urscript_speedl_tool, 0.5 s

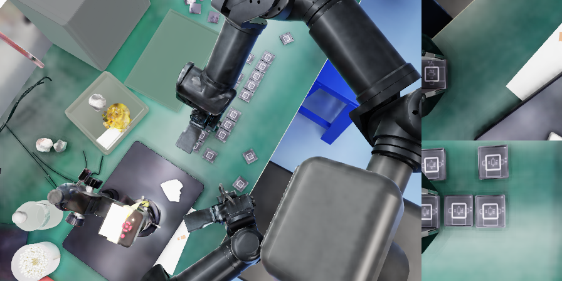R -13 989 237, 0 100 0, -86 0 51, 38. L 54 990 -23, 0 100 0, -33 0 95, 35. Camera 1009, 0 98 18, 100 0 0

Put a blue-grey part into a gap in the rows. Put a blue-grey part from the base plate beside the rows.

speedl(in_tool([0.000, -0.001, 0.014, 0.00, 0.00, 0.00]), a=5) # right
rq_move(180) # right
speedl(in_tool([0.000, 0.001, 0.011, 0.00, 0.00, 0.00]), a=5) # left
rq_move(188) # left
